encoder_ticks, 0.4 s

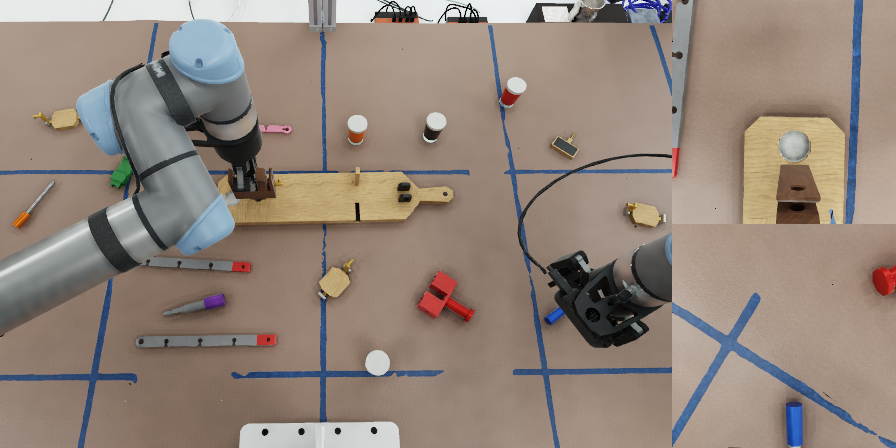R joints 31 -100 120 -70 110 -54, 295 -421 83, -1 0 -100, 86 50 -1, 87. L joints -41 -137 -83 -90 -118 208, 531 124 106, -1 0 -100, 100 3 -1, 27. Camera 173 -11 813, 35 -2 -94, -2 -100 2
2405,913,3414,1251,3302,1433,87,1585,494,1104,1029,711,4418,27

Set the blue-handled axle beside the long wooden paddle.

2396,900,3398,1285,3291,1424,88,1585,494,1104,1029,711,4418,0
